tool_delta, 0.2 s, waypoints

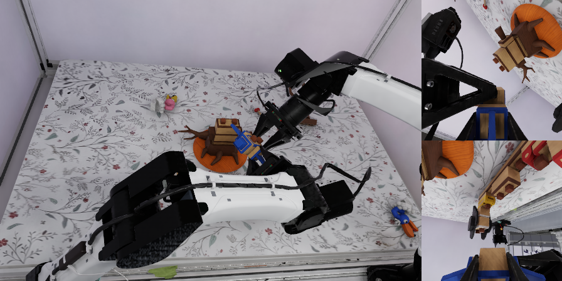R 193 521 429, -59 73 -35, 57 6 -82, 31. L 186 508 387, -21 29 94, -56 75 -35, 31. Camera 699, 12 77 63, 99 -15 0

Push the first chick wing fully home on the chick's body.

R496532507486499507487 L474502521500493503488
